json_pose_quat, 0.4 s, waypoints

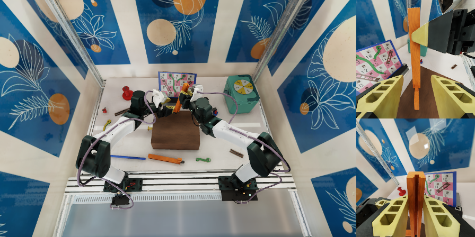R 402 -29 285, 90 43 -8, 38 -86 -36, 22. L 364 42 239, 40 -88 -25, -90 -43 6, 51. Camera -146 7 973, 50 0 -87, -2 -100 -1
{"right": {"position": [0.402, -0.029, 0.285], "rotation": [0.267, -0.735, -0.029, -0.623], "gripper": 0.022}, "left": {"position": [0.364, 0.042, 0.239], "rotation": [0.348, 0.679, -0.406, 0.503], "gripper": 0.051}}

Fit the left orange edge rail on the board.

{"right": {"position": [0.400, -0.030, 0.287], "rotation": [0.268, -0.733, -0.027, -0.624], "gripper": 0.000}, "left": {"position": [0.375, 0.024, 0.244], "rotation": [0.359, 0.680, -0.394, 0.504], "gripper": 0.056}}
